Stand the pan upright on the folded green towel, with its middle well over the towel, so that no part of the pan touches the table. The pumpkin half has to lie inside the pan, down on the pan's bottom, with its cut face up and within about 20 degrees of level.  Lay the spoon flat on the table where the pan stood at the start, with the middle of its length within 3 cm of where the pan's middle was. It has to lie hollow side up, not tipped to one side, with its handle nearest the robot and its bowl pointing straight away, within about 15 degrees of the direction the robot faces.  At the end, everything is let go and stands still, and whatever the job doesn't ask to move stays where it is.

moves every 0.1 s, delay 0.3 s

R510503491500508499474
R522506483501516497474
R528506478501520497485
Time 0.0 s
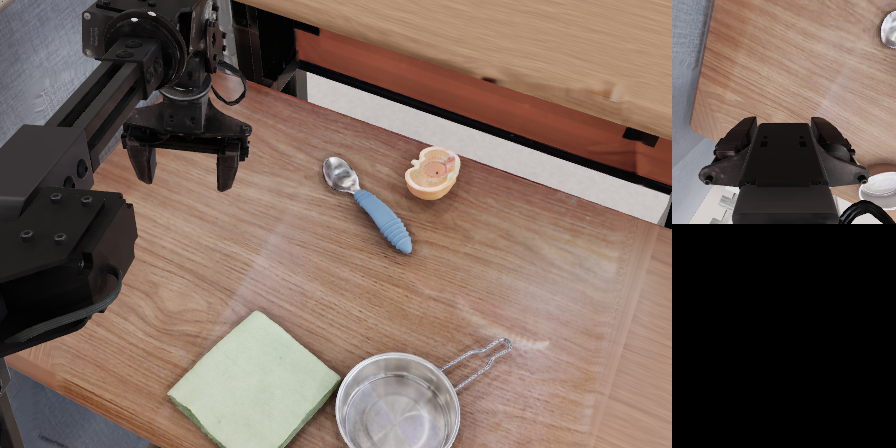C554 R469629355487599498401487503056

R532503479501521497500
R533504478501522497500
R531505478501521497500
R532505477501520496500
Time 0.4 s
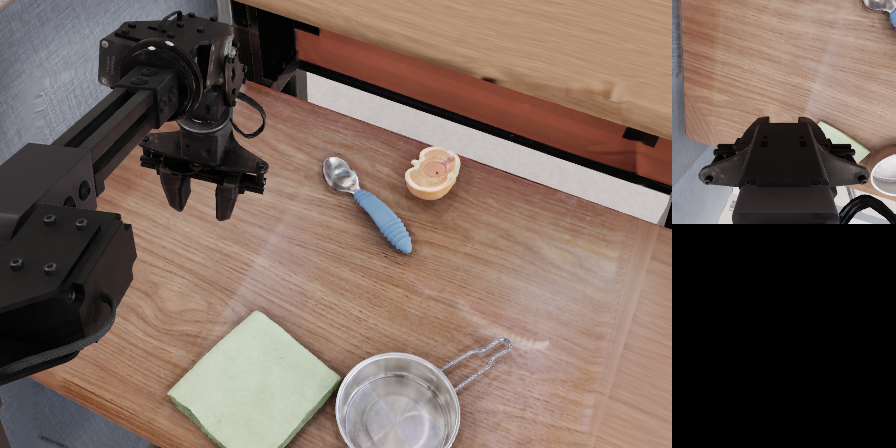C554 R475632348488599499404489526030

R532504477501520496500
R531505477500521497500
R532505477500521497500
R531505476500521496500
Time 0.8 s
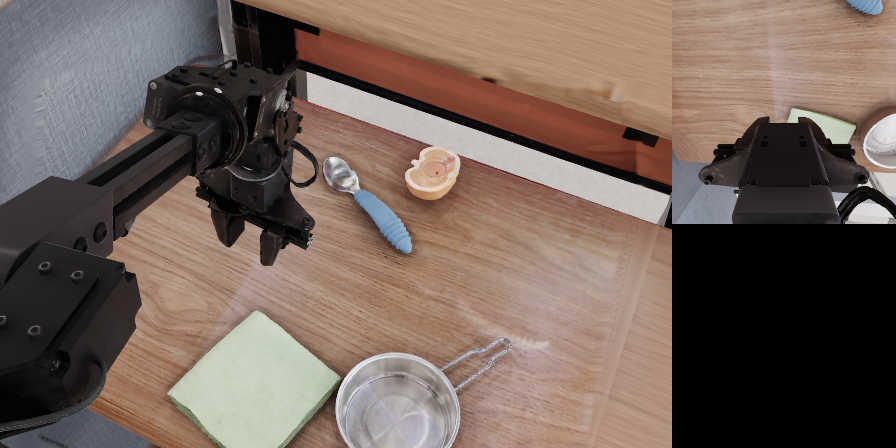C554 R486635339492600501415492552030

R531505476499521496500
R520503485500512498500
R519503487501511498500
R519504487500512498500
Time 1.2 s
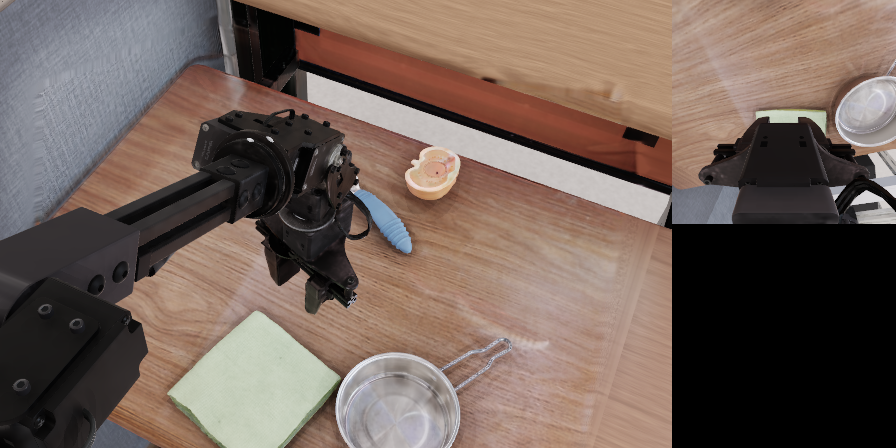C554 R496638330495600500433497574030

R519505486500513498500
R514503490500509498500
R511506492500507498500
R510507494500507498500
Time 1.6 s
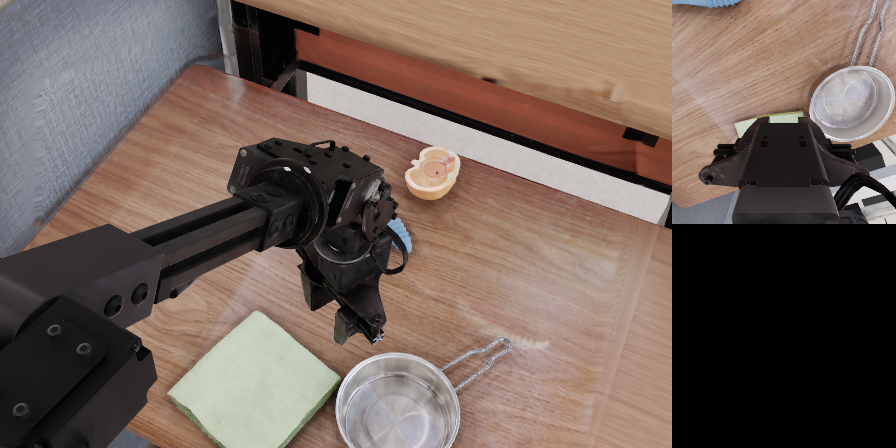C554 R502639326496600500445498584030

R509507493500506498500
R508507494499505499500
R507507494499505499500
R508507495499506499500
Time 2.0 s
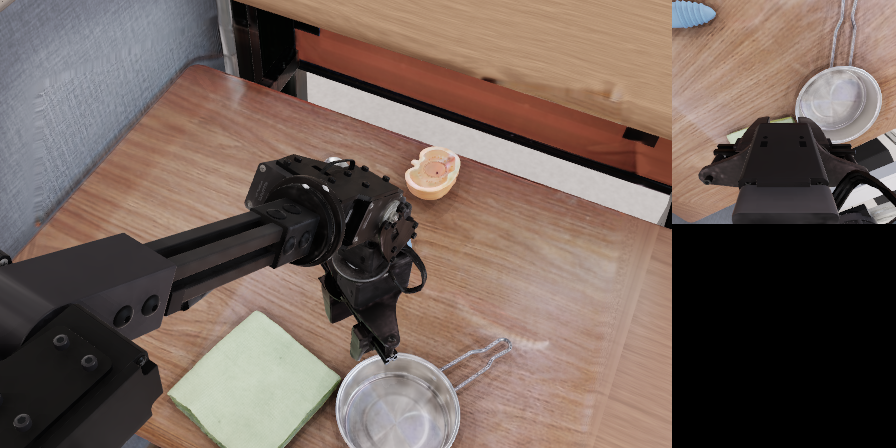C554 R505641324498600501452498588030

R508507495500506499500
R507506495500504499500
R505503497
R503502498
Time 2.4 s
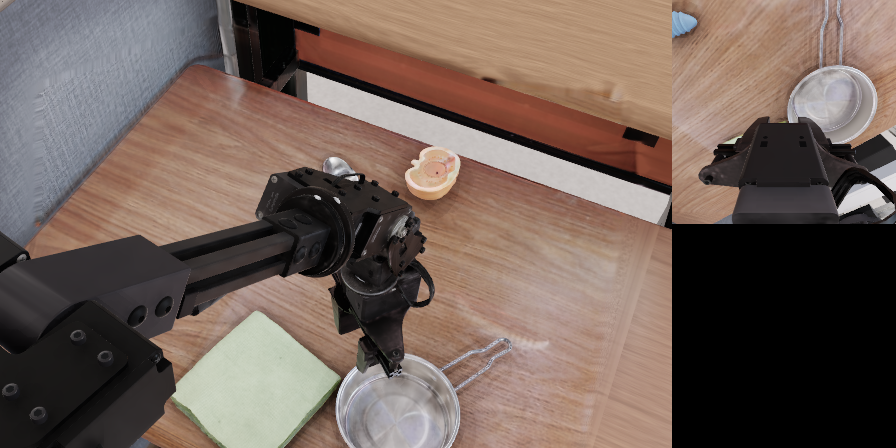C554 R506643323498600500459499591030

R503502499
R503502499
R503502499
R503501498
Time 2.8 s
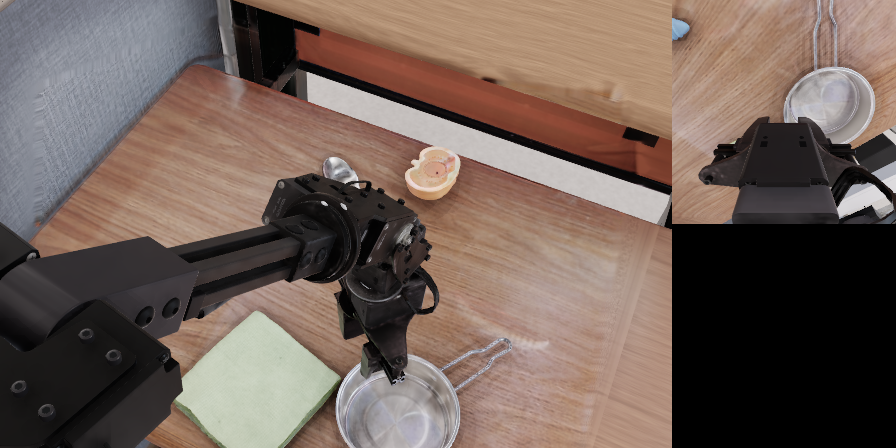C554 R507643322498600499460500592030

R502501499
hold
hold
hold
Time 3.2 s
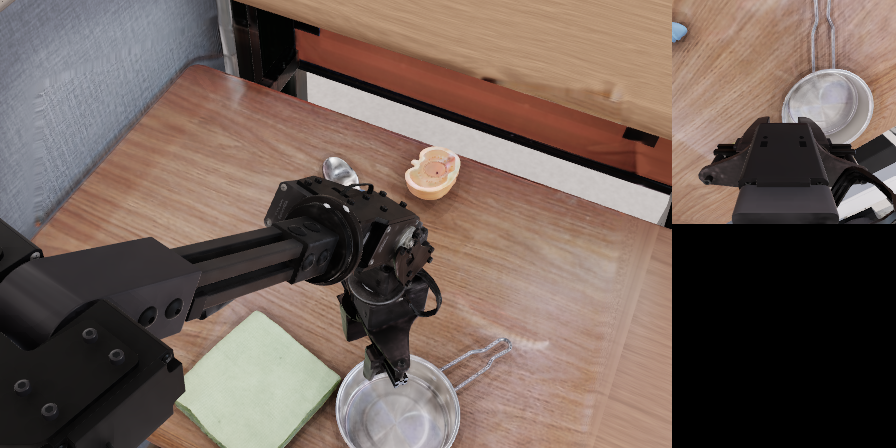C554 R507644322499600500461500592030

hold
R501509501500499499500
R503518502501497498500
R499523501
R495522502500498502500
R495513502500499502470
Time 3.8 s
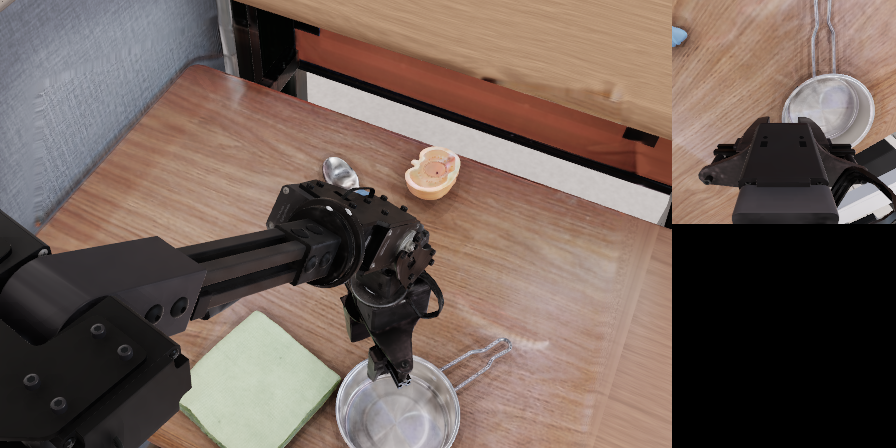C554 R508647322501600501460499592030

R497505501499499501470
R498500502500499500484
R498500502500499500494
R499500502500499500494
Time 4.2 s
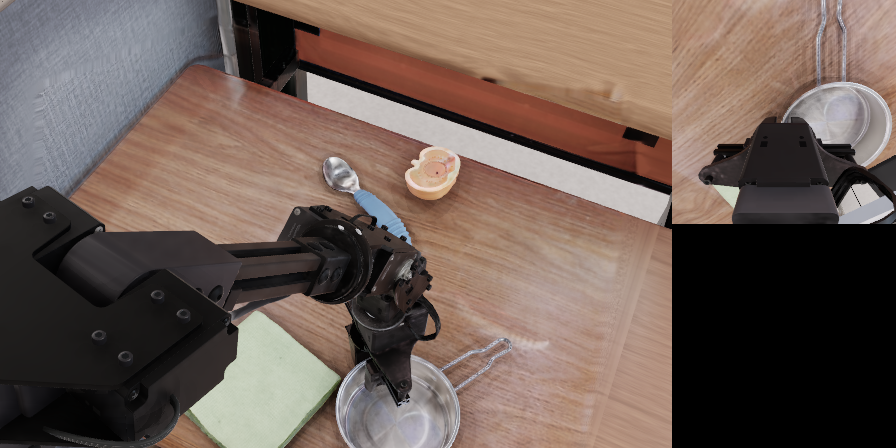C554 R508652322500600500460500592007

R499500501501499501494
R502491502501500499494
R506482501501501498494
R505472501
R503466501
R503474503
R503486503
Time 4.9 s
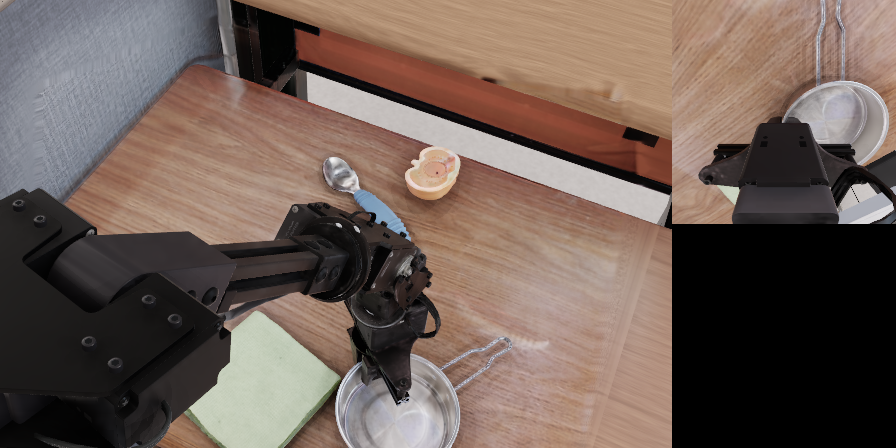C554 R508649321499600499460501592006

R502494501
R501495500
R501495500
R502495501
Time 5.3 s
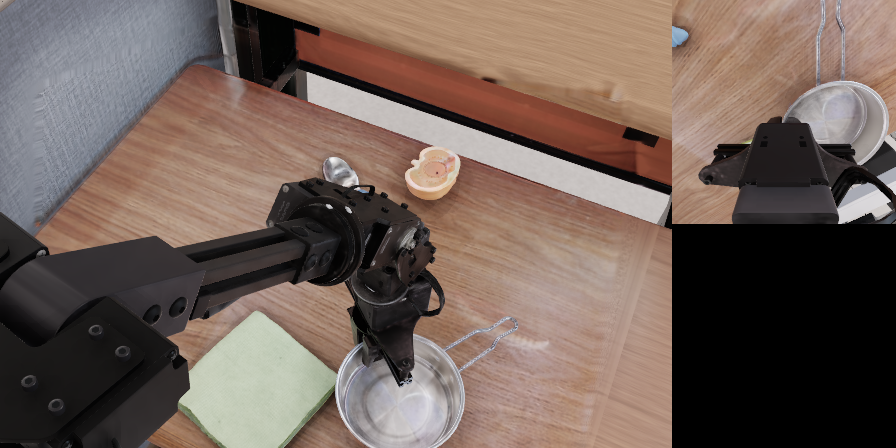C554 R508644322500600500460500592006

R501496501
R501498500
R501498500
hold
hold
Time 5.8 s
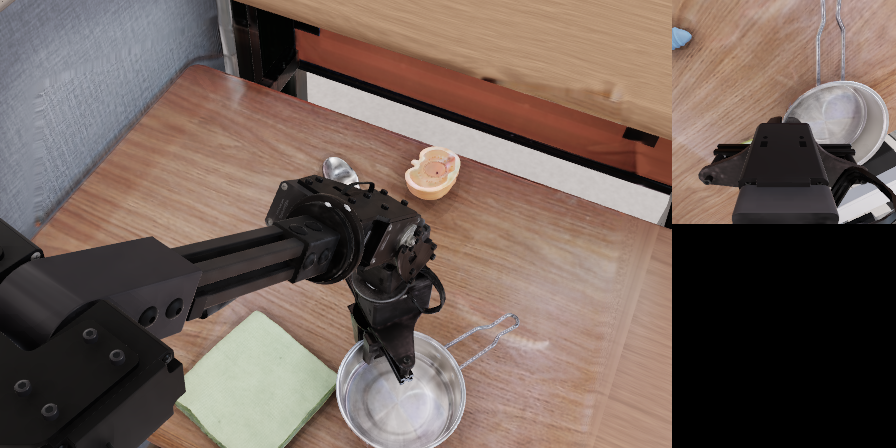C554 R508643322501600501460500592006

hold
R488501503499503500495
R476501507498505500495
R470502507498503499495
R465503510498500500495
R464504509497501500495
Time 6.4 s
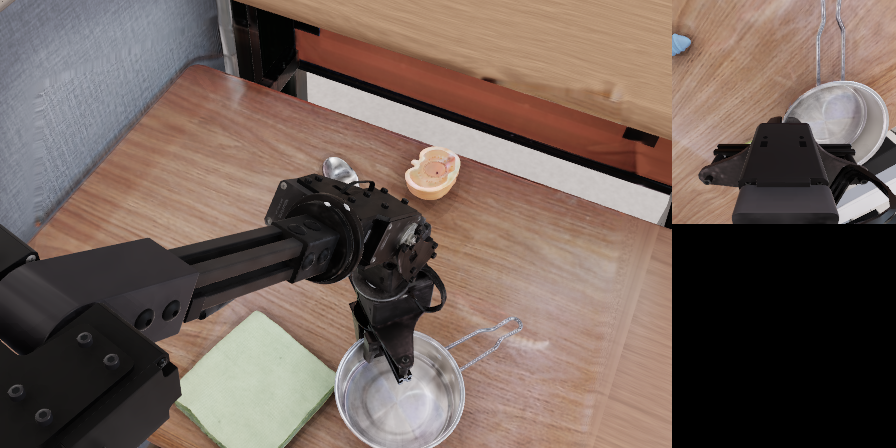C554 R507642323502600501467500594006

R465503509498502500495
R465505508497501500495
R468506507497500500495
R476505504
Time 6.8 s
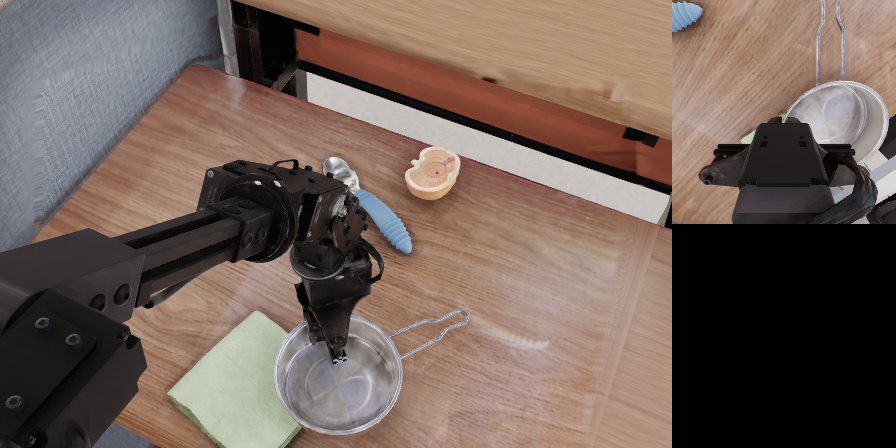C554 R495643327502600499473502596006

R482509501498499500495
R485511501497501500495
R486512501497501500495
R488512500
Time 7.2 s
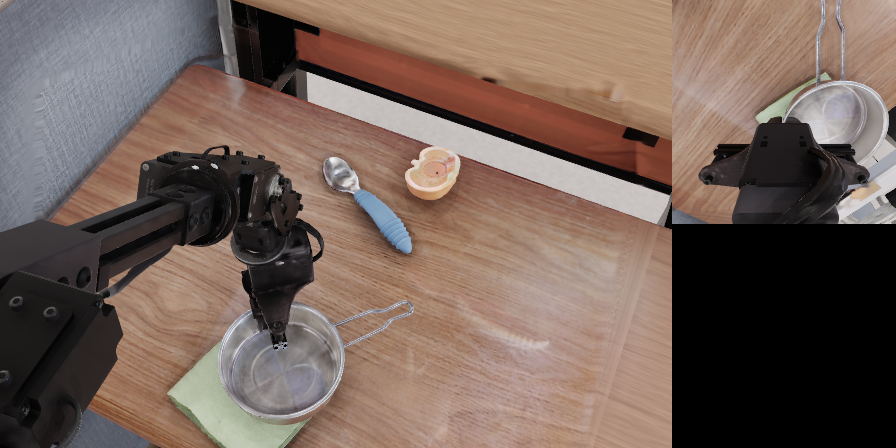C554 R486644329502600497475504597006

R490510500
R493510499
R496511499
R498512498
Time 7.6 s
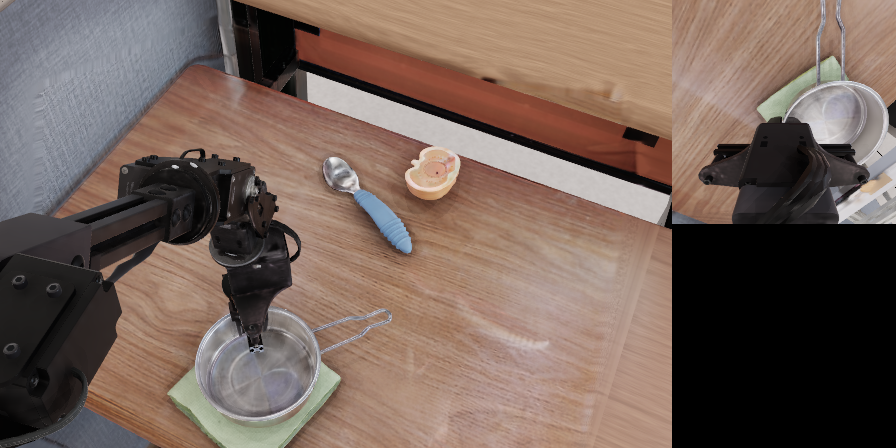C554 R482646330502600495477505597006

R497513498
R497509498
R498506497498500501525
R498505498499500501525
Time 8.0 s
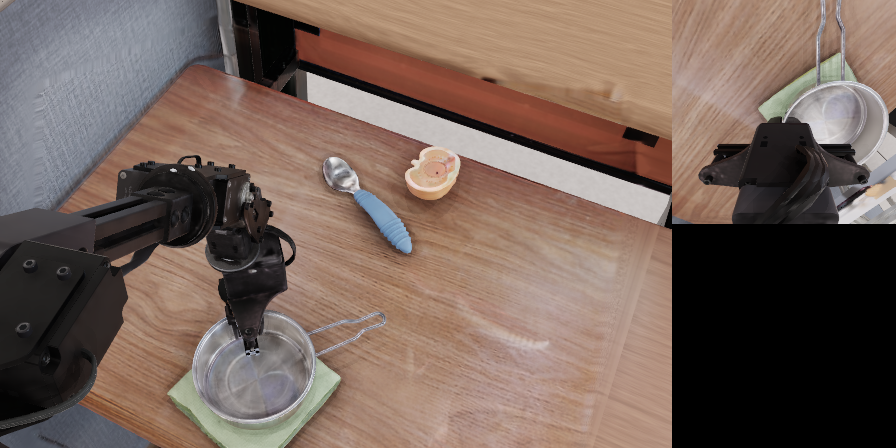C554 R482649330502600495477505597006

R498505498499499500518
R498504498
R498504498
R498504498
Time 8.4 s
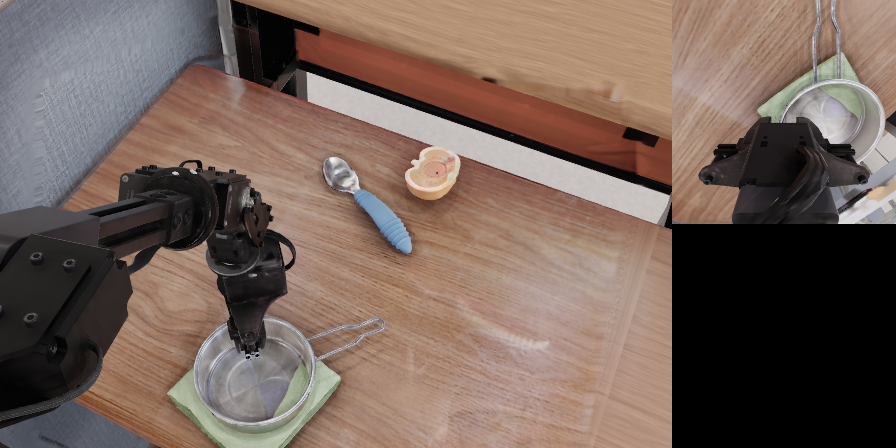C554 R482649330502600495477506597029

R498503499
hold
hold
hold
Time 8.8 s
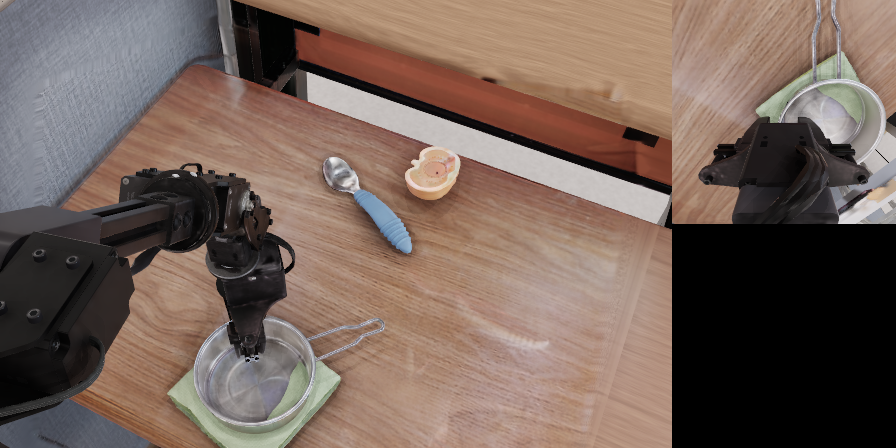C554 R481650329502600494477506597030

hold
R502485501
R504469503502501500500
R509465508503496500526
R515467516504490499526
R521477520503489499515
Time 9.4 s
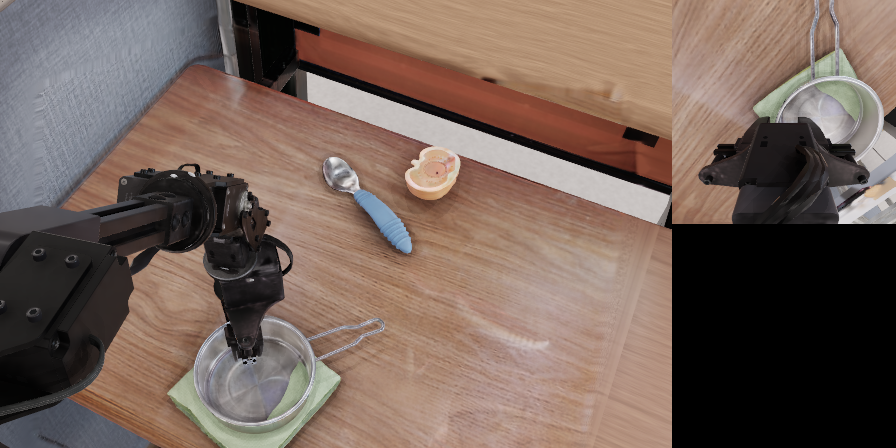C554 R481648328501600491477509597030

R525485523502490499500
R528492523502490499500
R528498522500489499500
R529500522500490499500
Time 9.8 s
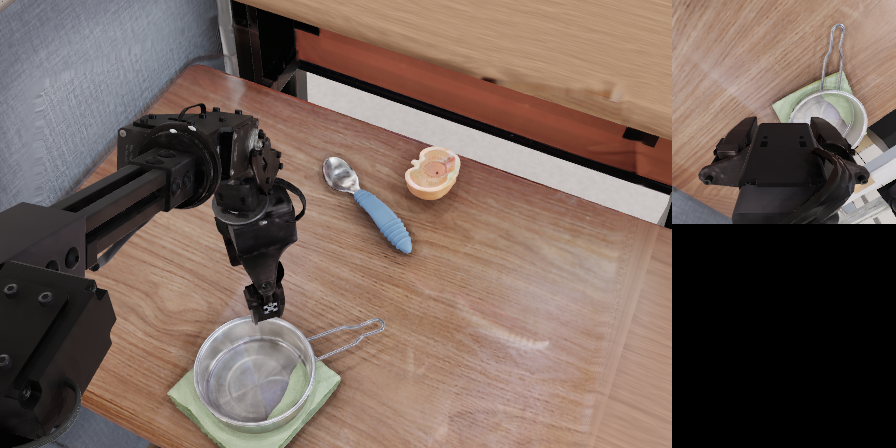C554 R486637337503600498460503592055

R529500522500490500500
R529501522500490500500
R529502522501489500500
R528502522501489500500
